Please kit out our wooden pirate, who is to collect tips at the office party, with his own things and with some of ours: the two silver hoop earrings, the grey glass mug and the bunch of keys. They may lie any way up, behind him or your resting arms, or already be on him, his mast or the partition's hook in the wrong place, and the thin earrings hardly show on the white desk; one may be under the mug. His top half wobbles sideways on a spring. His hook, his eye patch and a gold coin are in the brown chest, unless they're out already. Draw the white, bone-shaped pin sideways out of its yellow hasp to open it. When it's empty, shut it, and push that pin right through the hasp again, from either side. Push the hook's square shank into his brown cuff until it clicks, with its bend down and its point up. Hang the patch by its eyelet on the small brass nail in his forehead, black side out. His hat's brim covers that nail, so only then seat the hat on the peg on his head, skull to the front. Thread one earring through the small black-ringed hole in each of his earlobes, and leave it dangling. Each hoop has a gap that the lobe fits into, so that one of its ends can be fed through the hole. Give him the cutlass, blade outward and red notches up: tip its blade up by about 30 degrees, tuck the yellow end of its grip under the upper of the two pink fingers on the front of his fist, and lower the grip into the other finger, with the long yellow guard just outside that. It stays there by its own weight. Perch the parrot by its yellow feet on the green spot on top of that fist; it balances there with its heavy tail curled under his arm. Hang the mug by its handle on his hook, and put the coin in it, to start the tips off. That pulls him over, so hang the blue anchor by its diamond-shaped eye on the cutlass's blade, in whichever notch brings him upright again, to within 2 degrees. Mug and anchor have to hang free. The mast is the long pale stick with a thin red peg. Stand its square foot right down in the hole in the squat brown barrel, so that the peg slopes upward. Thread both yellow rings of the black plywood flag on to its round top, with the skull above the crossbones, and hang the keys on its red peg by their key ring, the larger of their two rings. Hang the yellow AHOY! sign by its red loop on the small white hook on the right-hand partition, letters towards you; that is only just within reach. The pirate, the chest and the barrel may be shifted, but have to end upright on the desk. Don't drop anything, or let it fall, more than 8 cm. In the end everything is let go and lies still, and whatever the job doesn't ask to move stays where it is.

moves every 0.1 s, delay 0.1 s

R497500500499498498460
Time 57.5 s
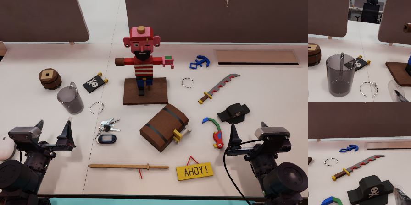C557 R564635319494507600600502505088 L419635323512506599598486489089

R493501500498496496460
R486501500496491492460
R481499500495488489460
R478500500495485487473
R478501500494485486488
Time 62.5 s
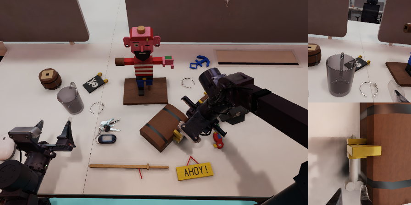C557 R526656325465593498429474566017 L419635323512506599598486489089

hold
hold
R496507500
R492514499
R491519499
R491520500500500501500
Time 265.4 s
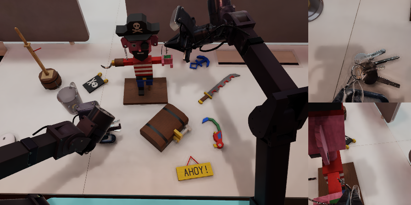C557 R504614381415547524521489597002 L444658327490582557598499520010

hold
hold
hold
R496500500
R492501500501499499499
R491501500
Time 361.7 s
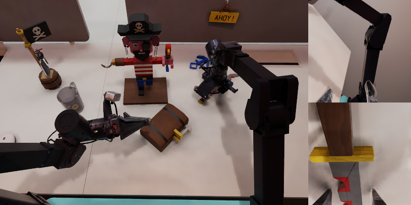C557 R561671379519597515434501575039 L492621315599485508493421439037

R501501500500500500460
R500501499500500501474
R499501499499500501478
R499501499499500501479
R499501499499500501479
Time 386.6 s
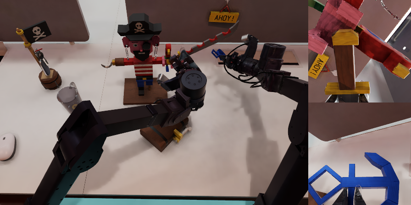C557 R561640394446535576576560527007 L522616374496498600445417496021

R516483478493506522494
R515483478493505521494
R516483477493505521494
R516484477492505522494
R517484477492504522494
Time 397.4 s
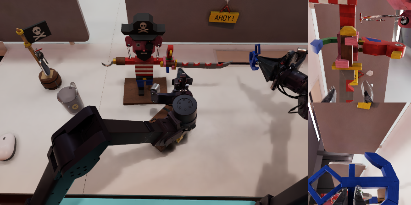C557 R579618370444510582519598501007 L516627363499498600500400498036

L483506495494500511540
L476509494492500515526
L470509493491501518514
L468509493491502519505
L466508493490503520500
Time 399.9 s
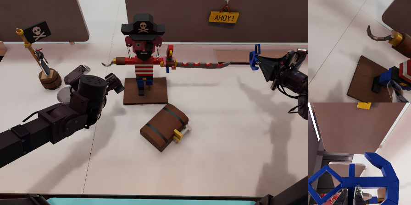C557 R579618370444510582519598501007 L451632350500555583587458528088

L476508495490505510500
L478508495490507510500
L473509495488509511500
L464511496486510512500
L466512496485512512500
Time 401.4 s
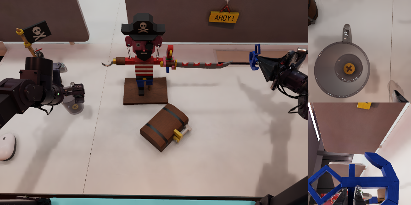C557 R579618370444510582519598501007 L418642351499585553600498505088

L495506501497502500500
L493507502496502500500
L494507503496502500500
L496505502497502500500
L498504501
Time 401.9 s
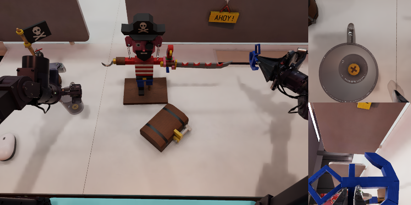C557 R579618370444510582519598501007 L416644352500586551600499501088

L499503500
L500502500
L500502500
L500502500
L500502500
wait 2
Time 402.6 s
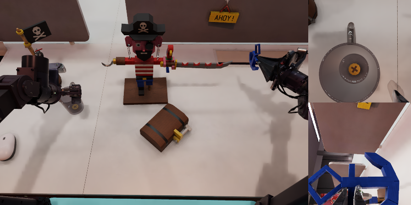C557 R579618370444510582519598501007 L415645352501587550600499501088

hold
hold
L500506503
L499512507
L499518512
L499521513500501500500
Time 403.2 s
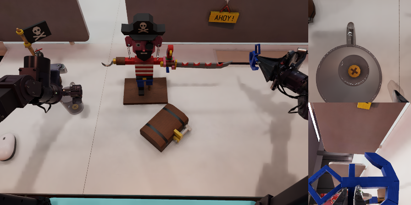C557 R579618370444510582519598501007 L415647353501587549600499501088

L500518511
L500513509
L500509507
L500507505
L500505503
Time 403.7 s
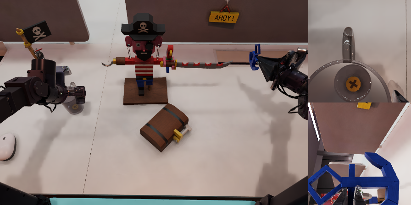C557 R579618370444510582519598501007 L415655358501587549600498500088

L500502501
hold
hold
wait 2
L500501500501500501460
L500500500501500500460
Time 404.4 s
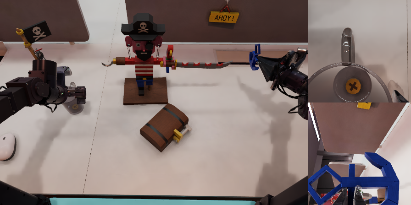C557 R579618370444510582519598501007 L415655358501587549600498500081

L500499500500500500460
L500499500500500500460
L500499500500500500460
L500500500500500500460
L500494500
L500487500
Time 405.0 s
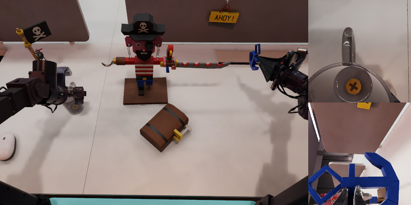C557 R579618370444510582519598501007 L415655358501587549600499500074

L500477501
L500467504
L500469505504500500490
L500476504
L500487503
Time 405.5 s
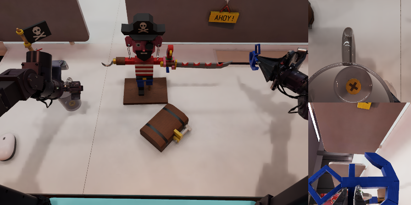C557 R579618370444510582519598501007 L415647357501588547600499500074

L500491504
L501492505
L500492505
L500492506503500500490
L500494505
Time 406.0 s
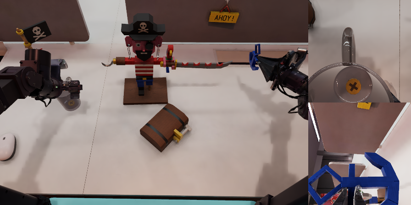C557 R579618370444510582519598501007 L415645357501588548600499500074

L500496503
L500499501
hold
hold
hold
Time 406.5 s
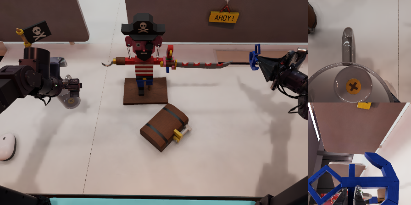C557 R579618370444510582519598501007 L415644358501587549600499500074

hold
L505496503
L511492505
L522484509
L529481510500499500490
L535477508
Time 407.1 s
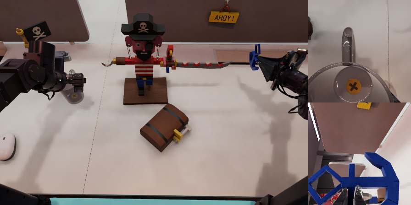C557 R579618370444510582519598501007 L423638362502586551600499498074

L538475507500498500490
L536476503
L532479501500498501490
L521486499
L512492498
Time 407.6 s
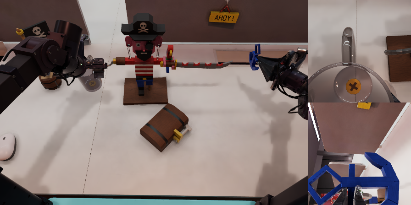C557 R579618370444510582519598501007 L440626364504585553600497496074

L503499498499497501490
L498502499499497502490
L496502500
L496502500
L497502500
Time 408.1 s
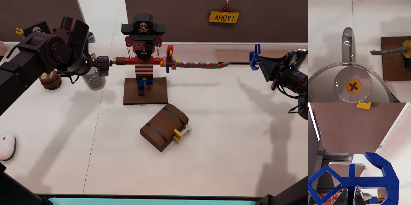C557 R579618370444510582519598501007 L442624364503585553600498498074

L497502500
L498502500
hold
hold
hold
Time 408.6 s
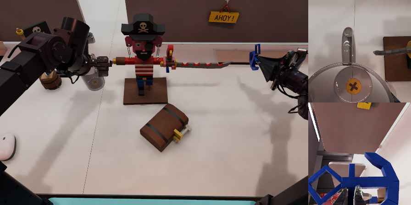C557 R579618370444510582519598501007 L442625364501585552600499499074

hold
L507501500
L514503500
L520505499
L520506499501500499490
L515507501
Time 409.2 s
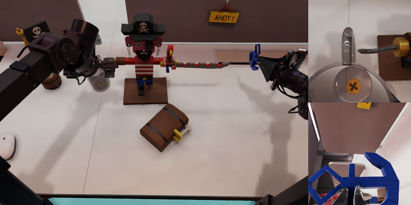C557 R579618370444510582519598501007 L447626363502585552600499498074

L512509502
L508511501
L508511500
L504511501
L501512501
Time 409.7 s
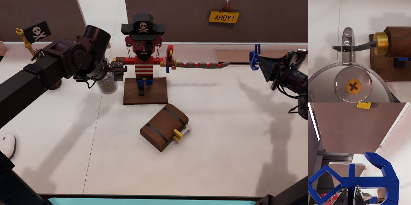C557 R579618370444510582519598501007 L453630363502585553600498498074

L499512500502499500490
L499510501504499500490
L499507501506500500490
L499505501508500500490
L499504501508500500490
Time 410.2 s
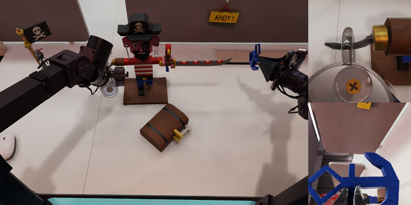C557 R579618370444510582519598501007 L452636363501582557600499500074

L499504501508501500490
L499505502508501500490
L499505502508501500490
L499505501508500501490
L499504501508500501490
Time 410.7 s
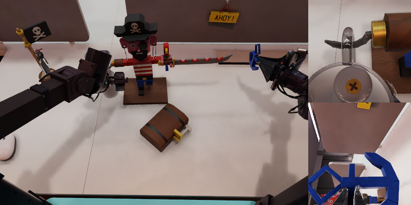C557 R579618370444510582519598501007 L452639363501575566600498499074

L499504502508500501490
L498505502509501500490
L498505503511501500490
L499505503512500501490
L499504504512500501490
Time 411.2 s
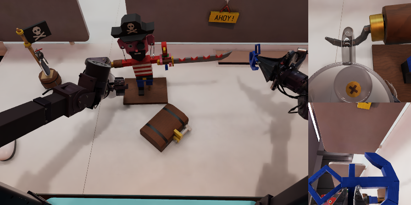C557 R579618370444510582519598501007 L452642364502566575600499499074

L499504504512500501490
L499503504512500500490
L499503503512500500490
L499504503511500500490
L499504504511500501490
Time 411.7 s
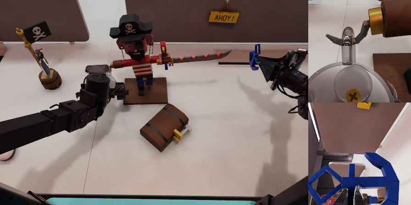C557 R579618370444510582519598501007 L451645365501553585600499499074

L499504504511500501490
L499504503511500501490
L499503503511500501490
L499502504511500500490
L500501504510501500490
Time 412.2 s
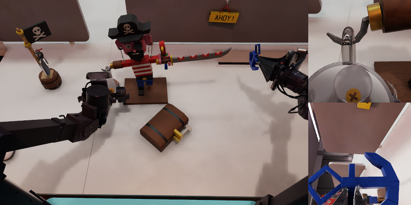C557 R579618370444510582519598501007 L451647366500539592600500499074

L500501503510501500490
L500501503510501501490
L500501503510500501490
L499501502510500500490
L499502502510501500490
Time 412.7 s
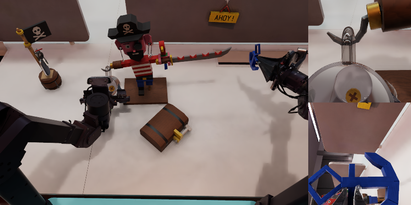C557 R579618370444510582519598501007 L451648368500525597600500500074

L500502502510501501490
L500502501510501501490
L500502500508501501490
L500502500507501501490
L500501499504502501490
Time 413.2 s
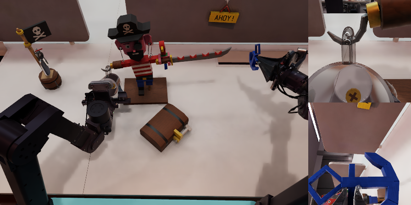C557 R579618370444510582519598501007 L451649369500510600600500500074

L500501498
L500501498
L500501498
L500501498
hold
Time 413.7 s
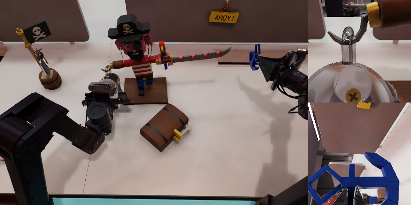C557 R579618370444510582519598501007 L451649369500509600600501500074

hold
hold
hold
L501501499500500500514
L500501499500500500513
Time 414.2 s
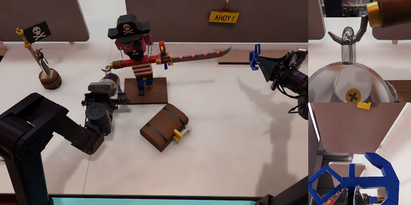C557 R579618370444510582519598501007 L451649369501508600600501499075

L499501500500500500511
L499504500
L501504499
L501504499
L500503500
L499502493
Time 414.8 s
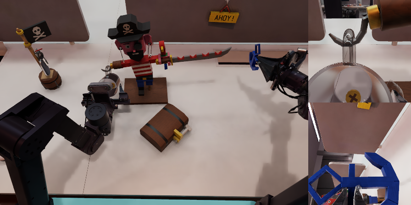C557 R579618370444510582519598501007 L451649369501508600600501499086

L500500486
L501495474
L501491468
L500492477
L499491481
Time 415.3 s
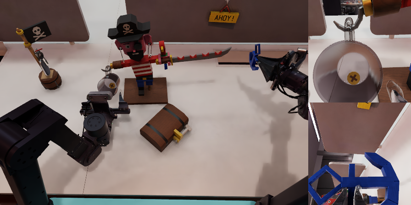C557 R579618370444510582519598501007 L452650359502510600600502498086

L499491480
L500491481
L499492485
L499493487
L499495492
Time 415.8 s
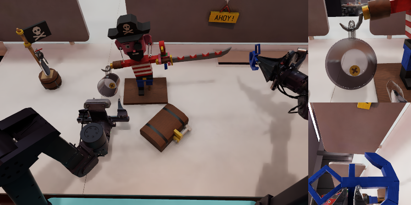C557 R579618370444510582519598501007 L451647351501509600600502498086

L500495493
L500495493
L500495492
L499496492
L499496492
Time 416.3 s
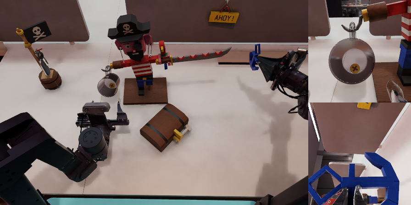C557 R579618370444510582519598501007 L452646347501508600600502499086

L499497495
L499498498
hold
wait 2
R492497500
R485494501
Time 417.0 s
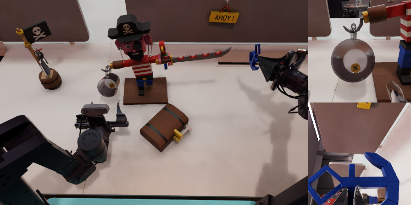C557 R579618370444510582519598501007 L451645345501508600600501499086

R479492500
R480491499
R484493499
R488495500
R490496500
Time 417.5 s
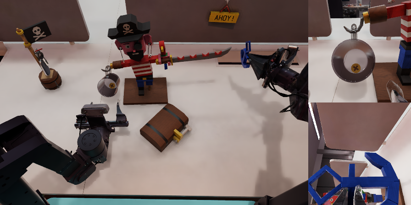C557 R569615370443510582520598501007 L451645345501508600600501499086

R494497500
R495497500500502500494
R494497500
R493496499
R493496499
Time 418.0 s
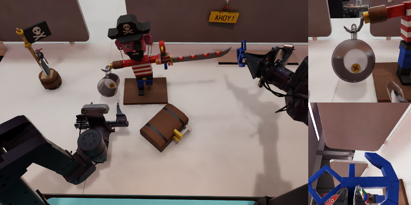C557 R566614370444511582520598501007 L451645345501508600600501499086

R494497499
R497498499
hold
hold
hold
